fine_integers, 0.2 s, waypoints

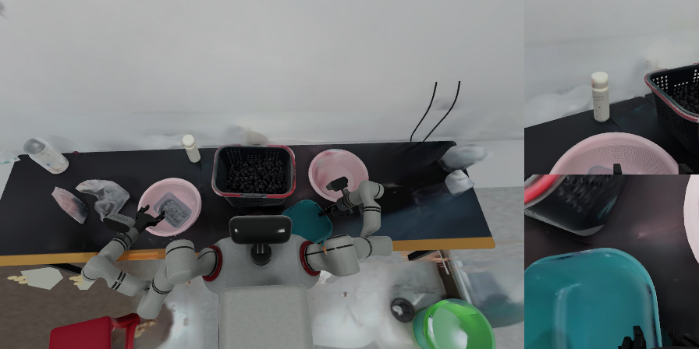R 281 -301 90, 6 41 -91, 47 -82 -33, 24. L 248 421 281, 78 -31 -54, -38 -92 -3, 63. Camera -191 9 1435, 45 -2 -89, -4 -100 0
28057,-30136,8984,-26636,-6465,-2175,2407,24803,42139,28054,25719,-5331,14059,6280

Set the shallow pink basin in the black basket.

27972,-31954,12347,-26748,-6018,-2406,2452,24803,42139,28053,25719,-5331,14059,6280
